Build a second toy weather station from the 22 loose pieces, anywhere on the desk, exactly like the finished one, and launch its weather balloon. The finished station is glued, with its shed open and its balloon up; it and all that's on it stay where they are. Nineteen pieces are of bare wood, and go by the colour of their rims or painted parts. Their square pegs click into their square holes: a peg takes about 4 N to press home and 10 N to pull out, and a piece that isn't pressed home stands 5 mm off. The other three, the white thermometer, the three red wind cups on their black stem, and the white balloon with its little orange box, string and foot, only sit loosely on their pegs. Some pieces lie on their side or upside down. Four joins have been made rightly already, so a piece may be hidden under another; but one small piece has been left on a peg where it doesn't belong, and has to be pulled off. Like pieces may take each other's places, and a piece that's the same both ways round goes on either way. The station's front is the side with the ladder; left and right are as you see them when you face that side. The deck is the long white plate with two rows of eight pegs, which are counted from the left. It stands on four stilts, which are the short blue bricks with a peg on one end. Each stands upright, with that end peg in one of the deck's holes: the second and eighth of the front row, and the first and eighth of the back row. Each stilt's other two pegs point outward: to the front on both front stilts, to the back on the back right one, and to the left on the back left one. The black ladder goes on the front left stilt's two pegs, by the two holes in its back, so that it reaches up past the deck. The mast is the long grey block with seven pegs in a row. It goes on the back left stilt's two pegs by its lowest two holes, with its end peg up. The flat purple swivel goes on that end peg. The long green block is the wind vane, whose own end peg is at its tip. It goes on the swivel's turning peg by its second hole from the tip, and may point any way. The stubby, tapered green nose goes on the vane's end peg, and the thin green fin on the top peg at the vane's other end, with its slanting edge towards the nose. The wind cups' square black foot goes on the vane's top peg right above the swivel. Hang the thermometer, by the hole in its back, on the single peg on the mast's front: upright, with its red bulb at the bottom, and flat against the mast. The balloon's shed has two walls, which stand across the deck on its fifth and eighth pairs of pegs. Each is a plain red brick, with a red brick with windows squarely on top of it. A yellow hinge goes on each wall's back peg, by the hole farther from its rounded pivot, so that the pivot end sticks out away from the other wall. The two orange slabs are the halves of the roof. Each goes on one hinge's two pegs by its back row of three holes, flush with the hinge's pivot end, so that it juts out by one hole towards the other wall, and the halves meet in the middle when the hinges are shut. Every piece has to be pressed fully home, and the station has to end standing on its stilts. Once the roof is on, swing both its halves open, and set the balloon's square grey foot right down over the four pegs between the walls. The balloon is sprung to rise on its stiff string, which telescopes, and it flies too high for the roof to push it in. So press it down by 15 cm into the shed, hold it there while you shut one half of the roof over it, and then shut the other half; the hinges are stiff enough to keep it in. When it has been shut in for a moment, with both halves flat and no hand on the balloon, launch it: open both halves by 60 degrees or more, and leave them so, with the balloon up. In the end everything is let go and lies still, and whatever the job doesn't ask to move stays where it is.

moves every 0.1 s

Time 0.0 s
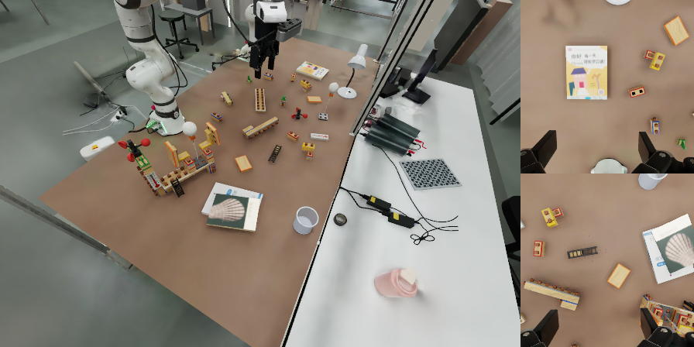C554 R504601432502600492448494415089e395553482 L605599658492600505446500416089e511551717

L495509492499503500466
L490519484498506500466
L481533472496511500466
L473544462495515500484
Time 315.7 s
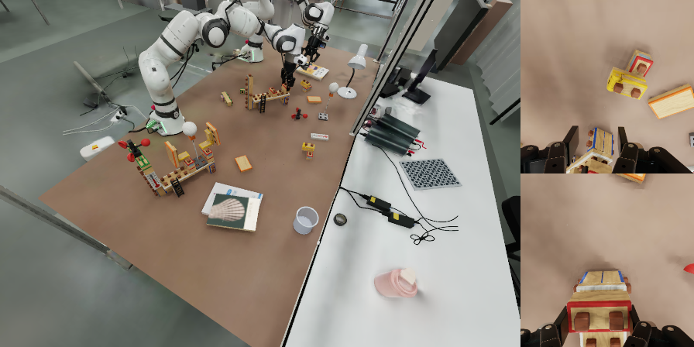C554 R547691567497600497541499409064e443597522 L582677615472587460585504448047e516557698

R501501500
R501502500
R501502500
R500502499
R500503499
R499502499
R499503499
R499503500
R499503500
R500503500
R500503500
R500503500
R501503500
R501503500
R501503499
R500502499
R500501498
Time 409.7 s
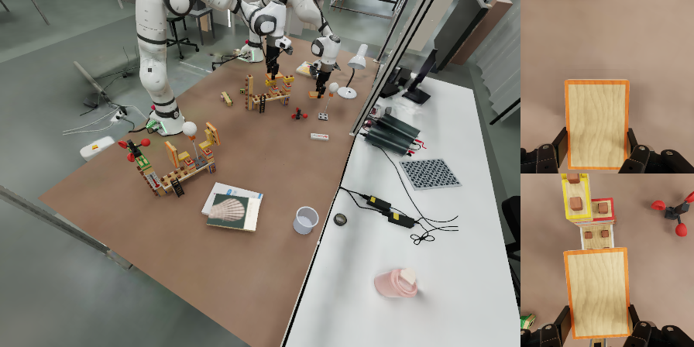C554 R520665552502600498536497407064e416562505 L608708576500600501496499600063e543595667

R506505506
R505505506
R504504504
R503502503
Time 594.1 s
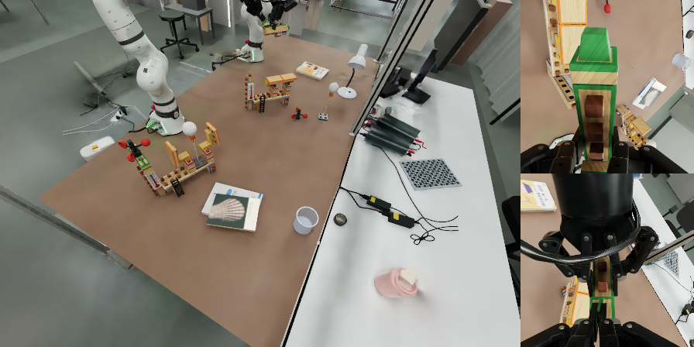C554 R505599572572568486539444427006e369551502 L517610570480572433542445428032e493550725

R501501502
R501501502
R501501502
R501501502
R501502500 L500500500
R501503498 L499499500
R502506497 L499496501
R502508496 L498494502
R502509496 L498493502
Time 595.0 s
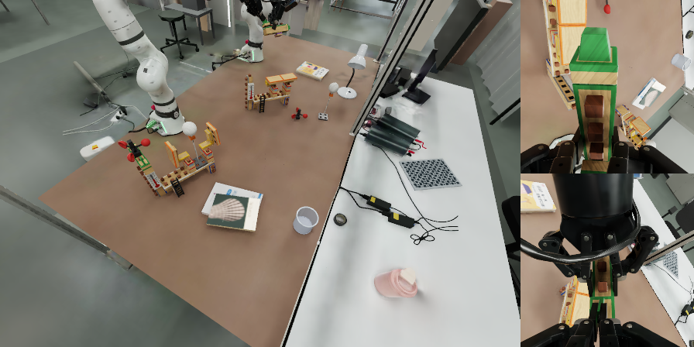C554 R506599572572568486539444427006e369551502 L517610570481572433542445428032e493550725

R502510495499502501495 L497492503499501500490
R502512494499503503495 L496490504
R502514493501504502495 L495488504
R502515492503505501495 L495487505
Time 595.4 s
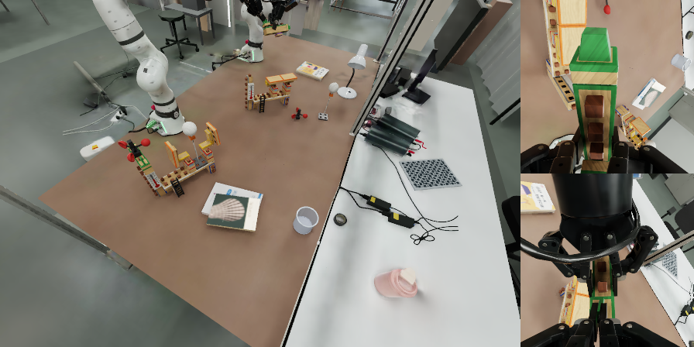C554 R506599572573567486538444427006e369551502 L517610570481572433542445428032e493550725

R502515492502504500495 L495487505
R502515492502502500495 L495487505
R501515492499498501495 L494487504
R500514491496495503495 L493486504
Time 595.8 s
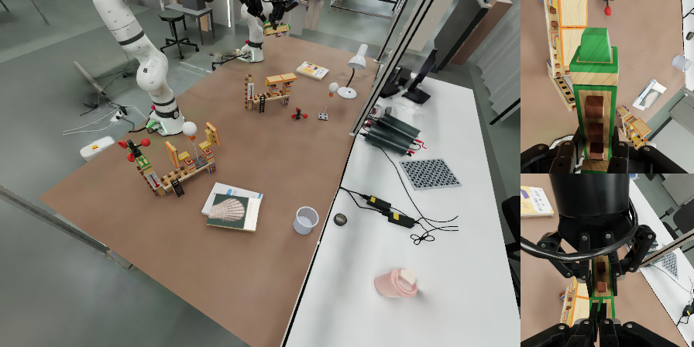C554 R507599573574566487537444426006e369551502 L518610570481572434543445428032e493550725

R499514491495496504495 L492486503
R499513491495498505495 L492486503
R498513491497501504495 L491486503
R498513491499502503495 L491486503
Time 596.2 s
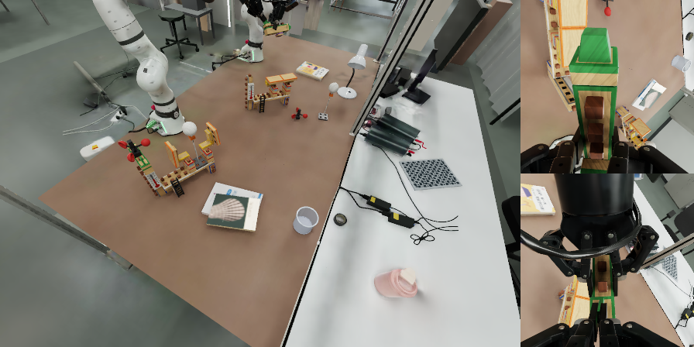C554 R507600573574566487539443427006e369551501 L518610570481572434543445428032e493550725

R498513491499502503495 L491486503
R498513491499502503495 L491487503
R498513491499502503495 L491487503
R498513491499502503495 L492487503
R498513491499502504495 L492489502
R498514491499502504495 L492490502
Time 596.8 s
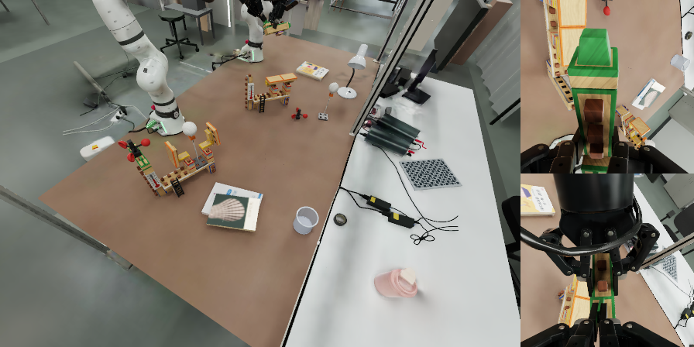C554 R507599573574566487538443427006e369551501 L518609570481572433542445428032e493550725

R499514492499502504495 L492491502
R499514492499502504495 L493491502
R499514492499502504495 L493491501
R499514492499502504495 L493491501
R499514492499502504494 L493491501
R499514492499502504495 L493491501
R499514492499502504494 L493491501
R499514492499502504495 L493492501
R499514492499502504494 L493493501
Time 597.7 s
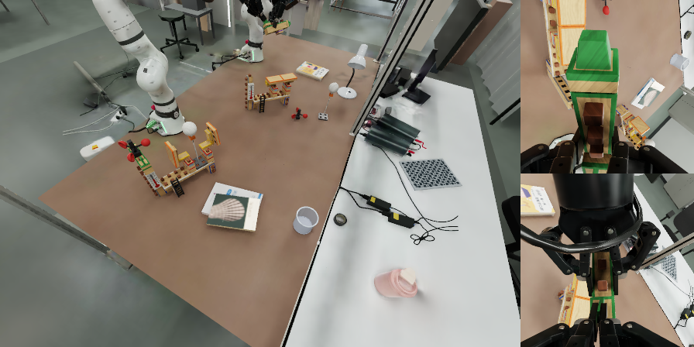C554 R507599573574566487538443427006e369551501 L517608571481572433542444428032e493550726

R499515492499502504494 L494494501
R499516491499502504494 L494495500
R499516491499502504494 L494496500
R500517491499502504494 L494496500
R500517491499502504494 L494497500
R500517491499502504494 L494497500
R500517491499502504494 L494497500
R500517491499502504494 L494497500
R500517491499502504494 L494497500
R500517491499502504494 L494497500
R500517491499502504494 L494497500
R500517491499502504494 L495497499
R500518490499502504494 L495498499
R500518490499502505494 L495498499
R500518490499502505494 L495498499
R501518490499502505494 L495498499
R501518490499502505494 L495498499
R501518490499502505494 L495498499
R501518490499502505494 L495498499
R501518490499502505494 L495499499
R501518490499502505494 L495499499
R500500500500500500494 L500500500
hold
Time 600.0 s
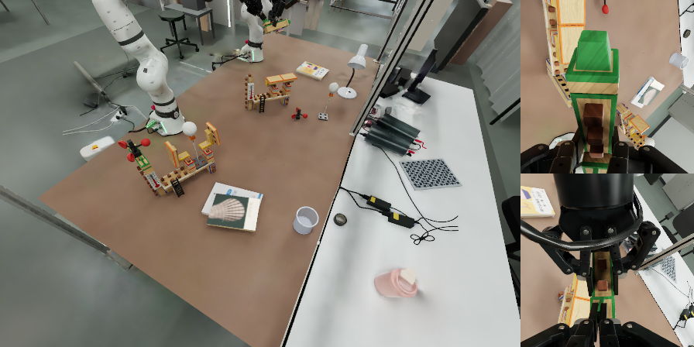C554 R506598573575565488538443427006e368551501 L517607571481571433542444428032e492550727

hold
R501503499 L500503499
R501505498 L501505498
R502506498 L501506498
R502506498 L501506498
R502506498 L501506498
R501505498 L501506498
R500503499 L502507497
R499500500 L503509496
L503509496
L503509496
L503509496
L503509496
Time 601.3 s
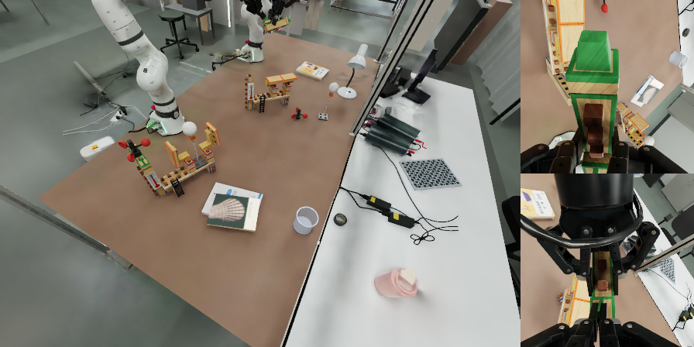C554 R506597574575565488538442427006e368551501 L517606572480571433541444428032e492550727

L503509496
L503508496
L504507497
R500498502 L504506497
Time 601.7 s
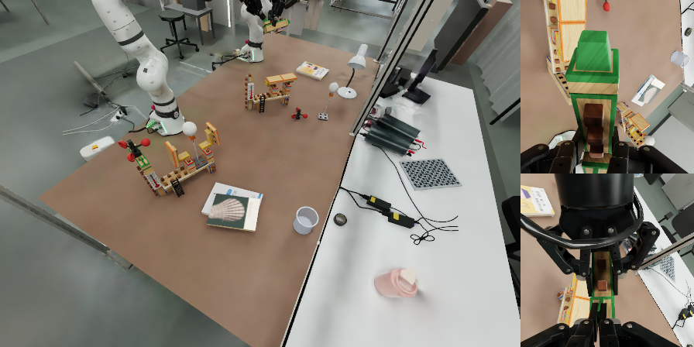C554 R506598573575565487538442428006e368551501 L516607571479571433542445428032e492550727

R500497502 L504504498
R500496502 L504504498
R500496503 L504504498
R500496503 L504504498
R500496503 L504504498
R500498502 L503503498
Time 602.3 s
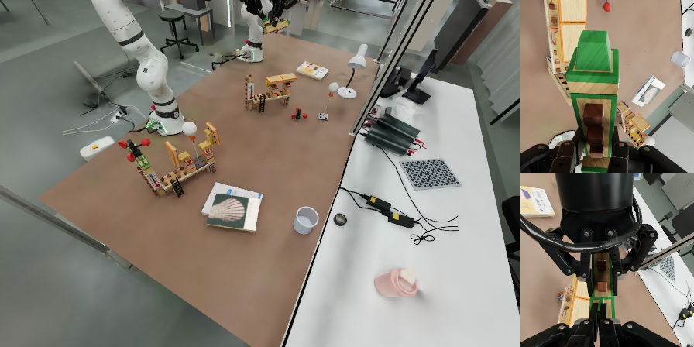C554 R506597573575565487538442428006e368551501 L517607571479571433542445428032e493550726

R500498501 L503502499
R500498502 L503502499
R500498502 L503501499
R500498502 L503501499
R500498502 L503501499
R500498502 L503501499
R500498502 L503501499
R501498501 L503501499
L503501500
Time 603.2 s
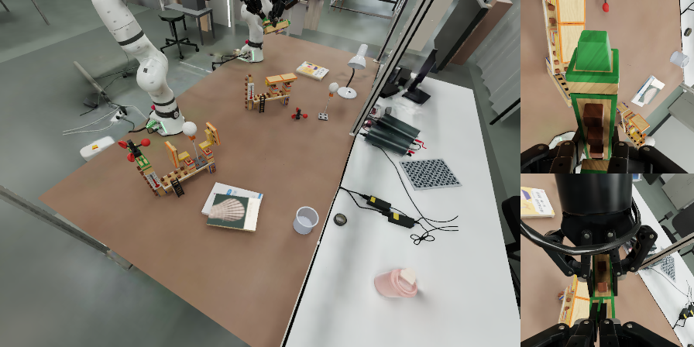C554 R506597574575565487538443427006e368551501 L517608571480571433542444428032e493550726

L502501500
hold
R500502500
R499502499 L502499500
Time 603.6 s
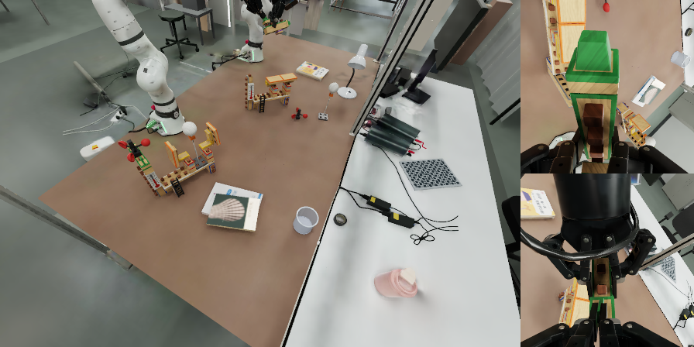C554 R506596574575565487538443427006e369551502 L517608571479571433542445428032e493550726

L502499501
L502499501
L502499501
R499501499500499499495 L502499501
R499501499501498498495 L502499501
R499502499502498498495 L502499501
R498503497502497497495
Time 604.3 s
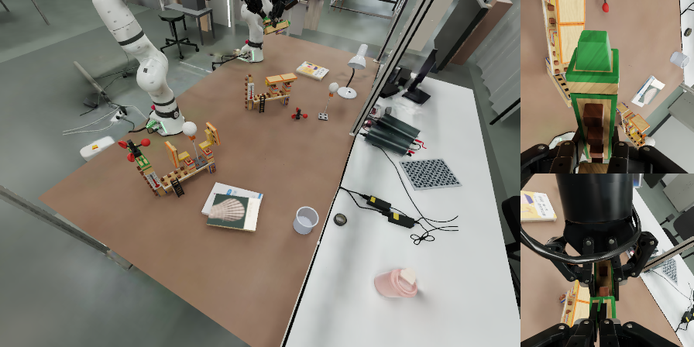C554 R506596575575565489538444427006e369551501 L517608571480571433542444428032e493550726

R497503495502497497495
R495503493502498497495
R493501492501498496495
R492500491501498496495
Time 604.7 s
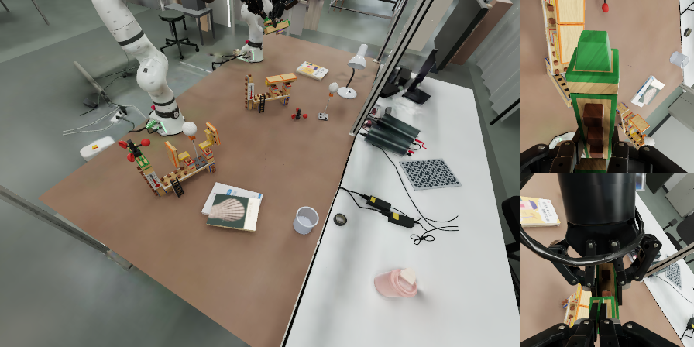C554 R507597576576564493540445426006e368551501 L517608570480571433542444428032e493550726

R491501490501498496495
R491501490501498496495
R491501490502498496495
R491501489502498496495
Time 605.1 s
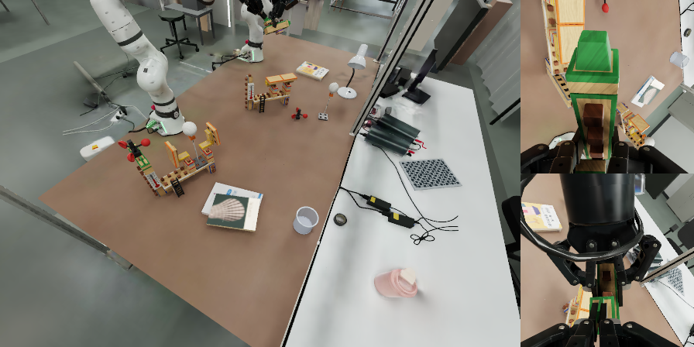C554 R507597576578562497540446426006e366551500 L517608571480571433542444428032e493550726

R491502489502498496495
R491502489501498496495
R490502489501499496495
R490503489501499496495
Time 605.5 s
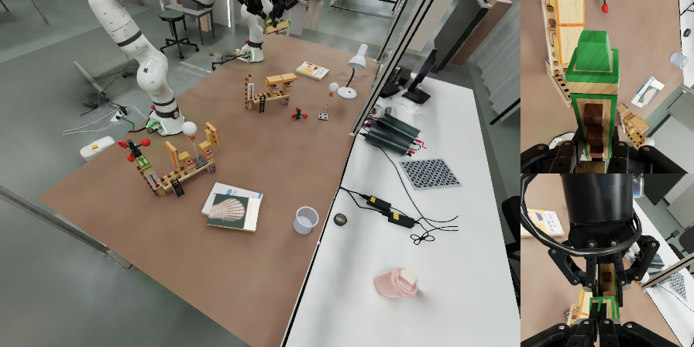C554 R507597576580561500541447426006e364552500 L518608571480571433542444428032e493550726

R491503489501499496495
R491503489502499496495
R492503489501499496495
R492503489500500497495
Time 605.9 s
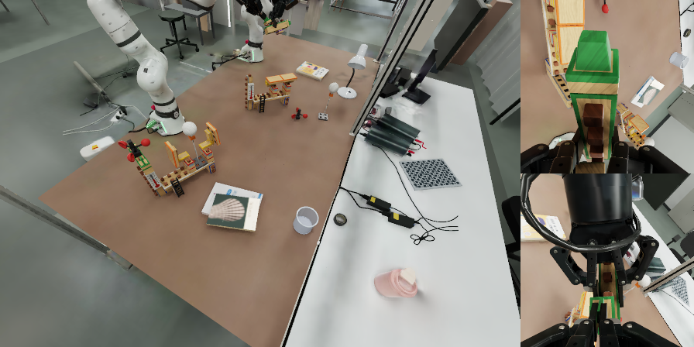C554 R507597575581559503541447426006e363552499 L518608571480571433542444428032e493550726

R492503489
R492503489
R493504489
R493505488
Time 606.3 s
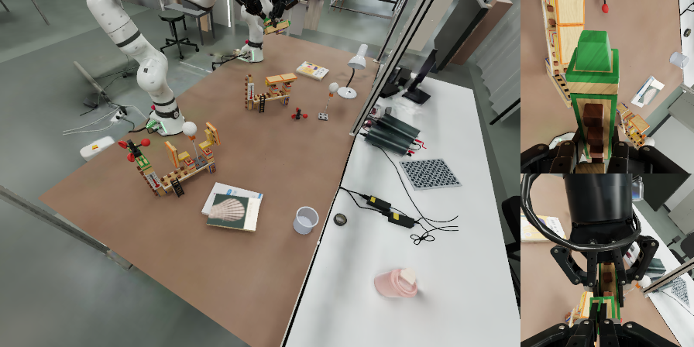C554 R507597575581558504542447426006e362552499 L517608571480571433542444428032e493550726

R494505488
R496506488
R497506489
R497507488
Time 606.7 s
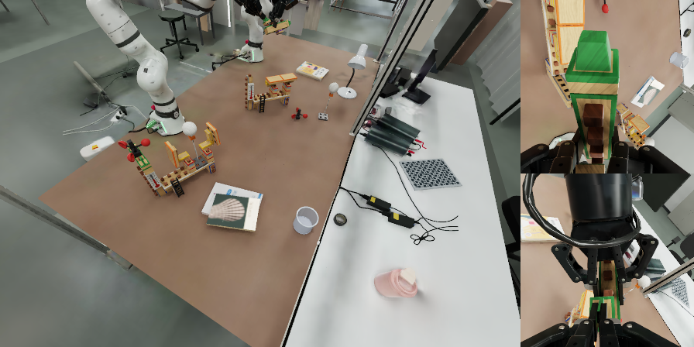C554 R506597575581558504541447426006e361552499 L518608571480571433542444428032e493550726

R497507489
R498506489 L498500501
R498506490 L497500501
R498506490 L497500501
R498506490 L497500501
R498506490 L497500501
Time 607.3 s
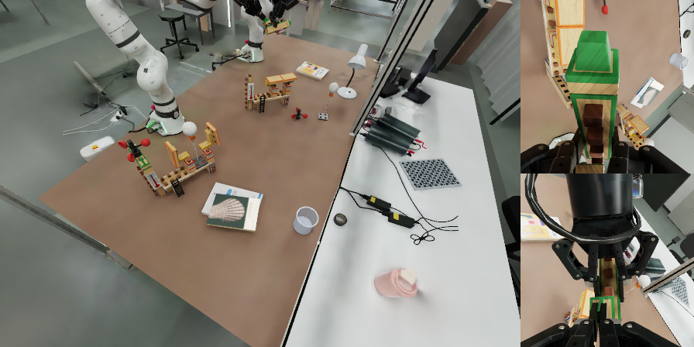C554 R506598575581558504541447426006e361552499 L518608571480571433542444428032e493550726

R498506490 L497500501
R498506490 L497500501
R499506491 L497499500
R501505493 L497499500
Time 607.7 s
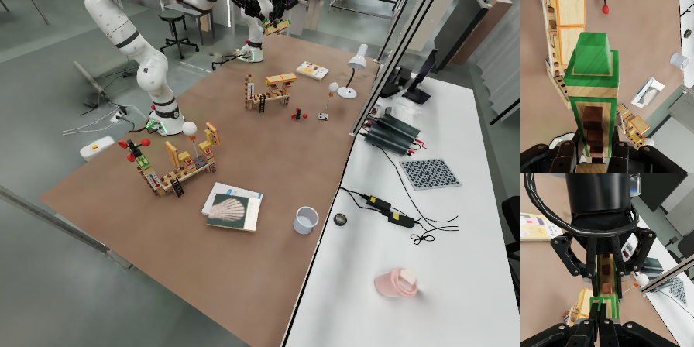C554 R505598573582557503540446426006e360552499 L518608571480571433542444428032e493550726

R502504495 L498499500
R503504496 L498499500
R504503496 L498499500
R504503495 L498499500
R504503495 L498499500
R504503495 L498499500
R504503494 L498499500
R503503494 L498499500
R503503494 L498499500
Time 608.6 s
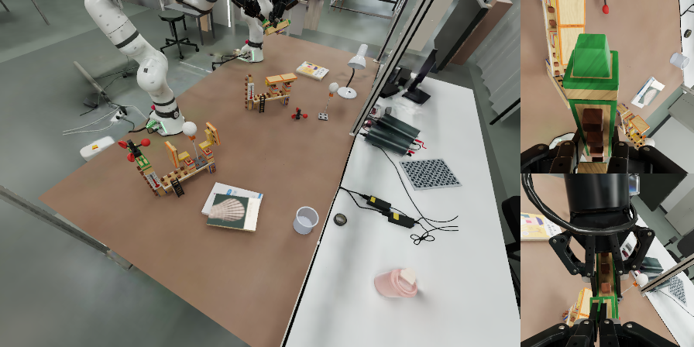C554 R505598573582557503540446426006e359552499 L518608571480571433542444428032e493550726

R502503495 L498499500
R502504496 L498499500
R501504496 L498499500
R502504497
R502504497
R503505497
R504505496
R504505496
R504505496
R504505496
R504505496
R504505496
R504505496
R504505496
R504505496
R505505496
R505505497
R505505497
R505505497
R505505497
R504508496 L501503499
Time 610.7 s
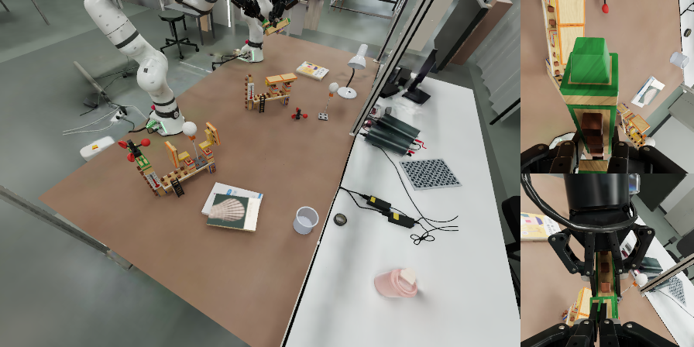C554 R505599572582557503540446426006e359552499 L517608571480571433541444428032e493550726

R504511495 L501505498
R504513494 L500502499
R505514493 L500499500
R506512493 L500498500
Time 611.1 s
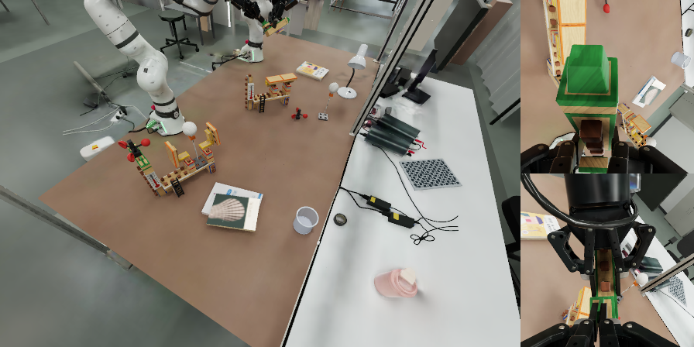C554 R505600572582556503540446426006e359552499 L517609571480572433541444428032e493550726

R506513492 L500495500
R507514492498503503495 L500493501
R507514492501504502495 L499492502499500500490
R507515492503505501495 L499490502
